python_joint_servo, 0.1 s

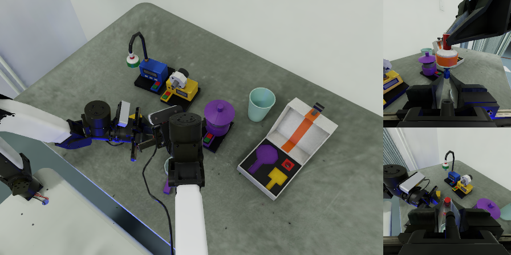R joints 40 89 69 -11 -17 -11, 336 30 213, 43 74 -52, 86 -51 -1, 14. L joints -29 91 29 52 24 5, 333 42 131, 59 -78 -20, -80 -60 3, 14. Camera 80 -241 821, 40 29 -87, 59 -81 0
right.servo_j([0.697, 1.552, 1.197, -0.190, -0.298, -0.196])
right.gripper.move(0.014)
left.servo_j([-0.498, 1.596, 0.499, 0.904, 0.423, 0.085])
left.gripper.move(0.014)

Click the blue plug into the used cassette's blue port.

right.servo_j([0.696, 1.553, 1.195, -0.205, -0.296, -0.198])
right.gripper.move(0.000)
left.servo_j([-0.499, 1.583, 0.510, 0.904, 0.425, 0.080])
left.gripper.move(0.000)
